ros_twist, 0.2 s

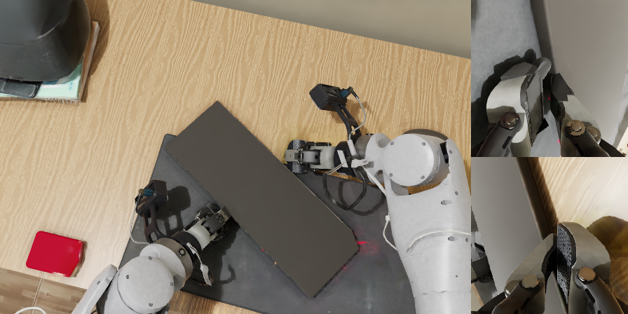R 488 8 21, 5 77 -64, 37 -61 -70, 0. L 356 99 16, 66 -33 -67, 50 -48 73, 0. Camera 223 44 873, 27 7 -96, 23 -97 0

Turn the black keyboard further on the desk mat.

right_twist: {linear: {x: 0.011, y: 0.016, z: -0.009}, angular: {x: -0.02, y: -0.04, z: 0.18}}
right_gripper: {position: 0.000}
left_twist: {linear: {x: -0.009, y: -0.013, z: -0.001}, angular: {x: -0.04, y: -0.02, z: 0.19}}
left_gripper: {position: 0.000}
